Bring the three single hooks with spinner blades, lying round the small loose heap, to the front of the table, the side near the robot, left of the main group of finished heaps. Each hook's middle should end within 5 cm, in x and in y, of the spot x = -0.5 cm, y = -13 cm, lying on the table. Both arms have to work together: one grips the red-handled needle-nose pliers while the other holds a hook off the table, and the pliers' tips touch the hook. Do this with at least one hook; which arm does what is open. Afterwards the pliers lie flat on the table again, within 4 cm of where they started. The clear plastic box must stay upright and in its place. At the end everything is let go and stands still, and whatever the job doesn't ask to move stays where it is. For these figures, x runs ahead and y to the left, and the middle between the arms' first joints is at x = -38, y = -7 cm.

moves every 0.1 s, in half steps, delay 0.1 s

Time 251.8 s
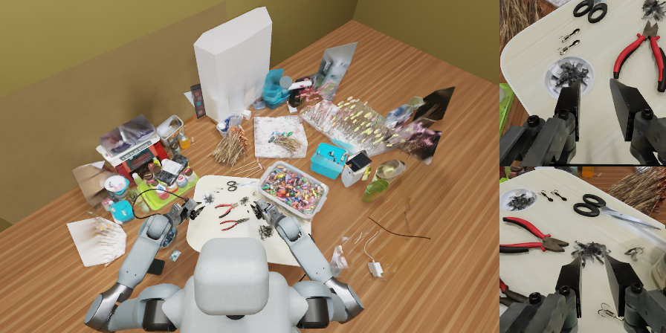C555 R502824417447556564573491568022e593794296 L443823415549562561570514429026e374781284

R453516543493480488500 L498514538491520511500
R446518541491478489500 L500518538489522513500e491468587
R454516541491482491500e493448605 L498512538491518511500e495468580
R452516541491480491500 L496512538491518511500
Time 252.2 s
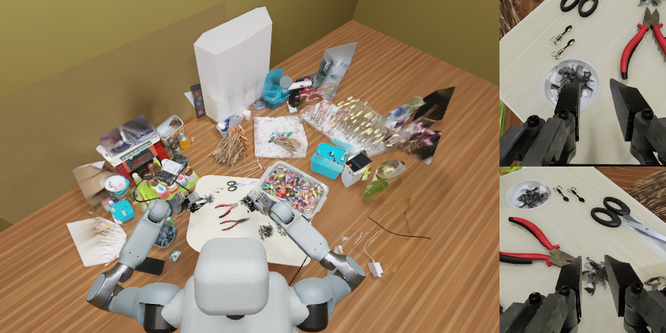C555 R493826424444563554563491577022e596785317 L444826421553569550559513420026e373777299

R449518543491478489500 L500516538489522513500
R453514545491482491500 L502512538491520511500
R455514545491484491500e457448589 L503512540491518511500
R453518547491482489500e450438593 L503516540489520511500
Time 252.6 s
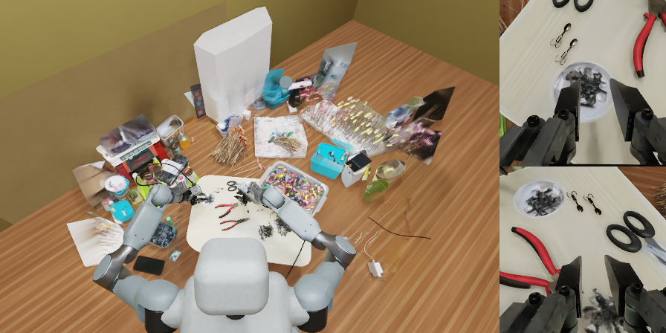C555 R480830432440570539549494587022e587776337 L444829429553577535543511410026e377772316

R457516545493482488500 L504512538491520509500
R461516545493482488500 L498512536491518511500
R464518540491484491500 L498514532491516511500
R468514538494486492500 L502510530493514508500
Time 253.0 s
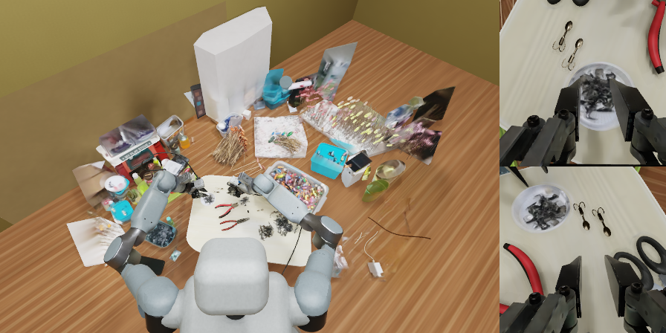C555 R470832439440576526536497593022e575766351 L446831435552583522529507404026e384767331

R478512531496490492500e443456544 L498510524492512506500
R484512527496492492500e452458537 L497510522492512506500
R487508523498494494500 L497510520494510506500
R491506519498496496500 L499508518494508504500e524468539
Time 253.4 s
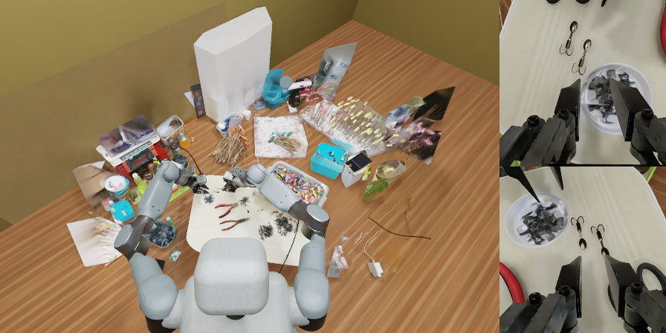C555 R465834444441579519529498596022e564760359 L446833440550586513519504402026e392763341

R493506514498496496500 L497506512494506504500e518468533
R493506514498496496500 L493506512496506506500
R493504512498496498500 L499506510496506504500
R495504512498496496500 L501506510496506504500
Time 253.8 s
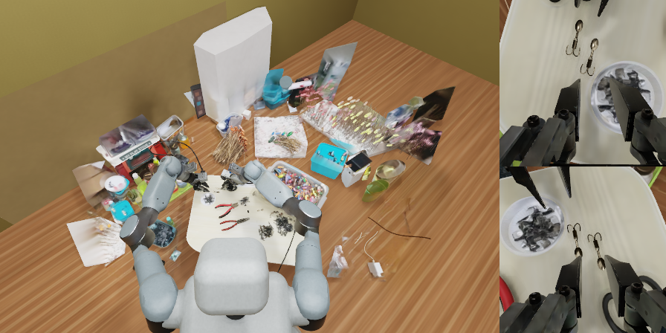C555 R462835445442580515525500597022e557757362 L446834442548587508514502401026e397758347

R495504510e471478512 L499504510496506504500
R495502508 L498504506
R504504506
R504502502 L498502498e494492500
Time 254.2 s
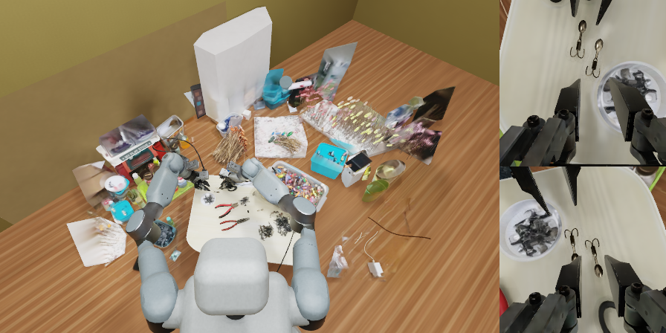C555 R461835447443581514525500597022e554754363 L446835443547588506512500401026e401756351

Le494492500
L492502501
hold
hold
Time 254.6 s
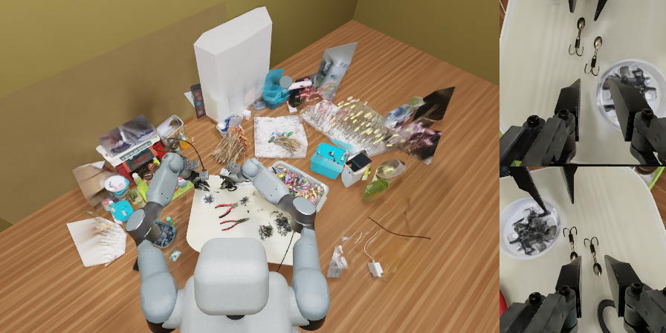C555 R462836447443581514525500597022e554754363 L446835443546589506512500401026e400756351

hold
hold
hold
R490520505
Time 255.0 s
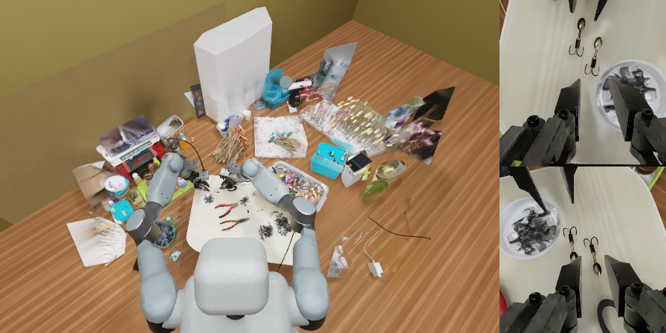C555 R462835447443581514525500597022e552755363 L446835443546588506512500401026e400755351

R483540509
R488542503
R502536500
R506524502
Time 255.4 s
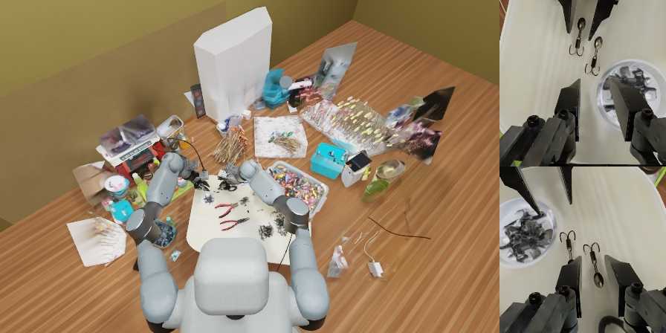C555 R459841448443581515524500597022e547756363 L446835443546588506512500401026e400755351

R500520496
R498516496
R500516498
R502510498500500500479
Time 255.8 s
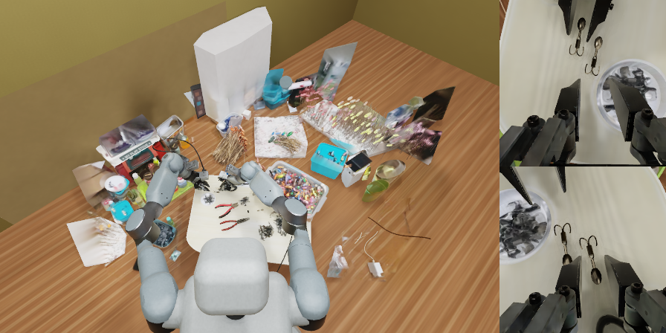C555 R459843448443581515525500597022e546757363 L446835443546588506512500401026e400755351

R502510496500500500479
R504508496498500498488
R504508496498500498489
R504508496500500498489
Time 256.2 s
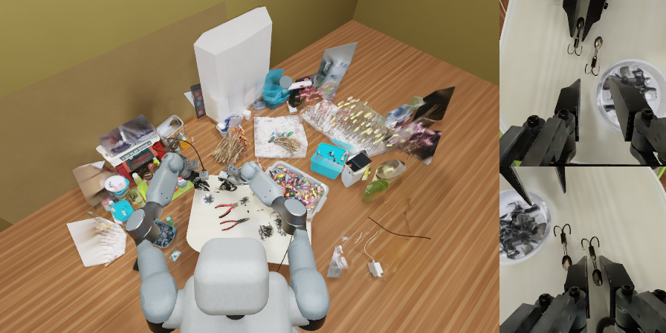C555 R459844448442580515524500597012e546757363 L446835443546588506512500401026e400755351

R504492496
R502476496
R500452500
R494434504
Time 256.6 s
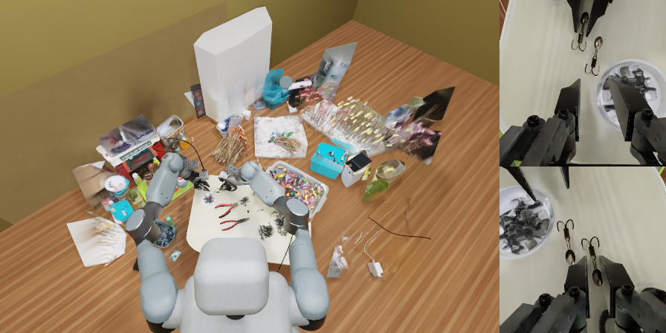C555 R460842447444582514525500597012e548756363 L446835443546588506512500401026e400755351

R492450504
R492476502
R494494498
R496494500
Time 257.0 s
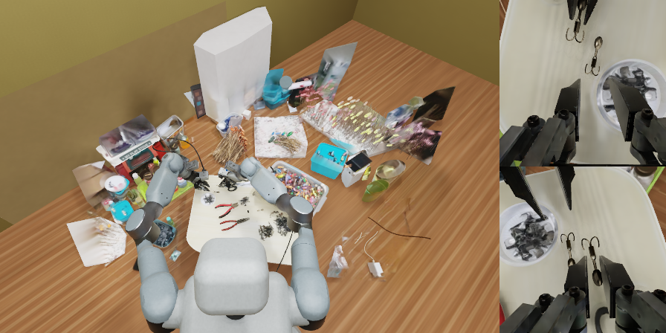C555 R460835448443581515524499597012e551754364 L446835443546588506512500401026e400755351

R496494500
R496494500
R496494500
R498496500
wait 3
R517500479
R535500456
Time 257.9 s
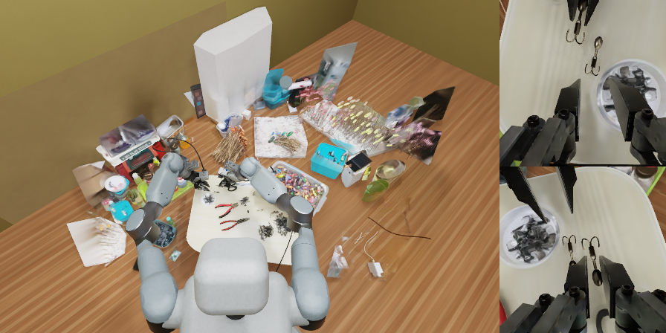C555 R460834447443581515525499597012e553754363 L446835443546588506512500401026e400755351

R542504439
R534502430498498502490
R530498430
R521500451 Le492488501
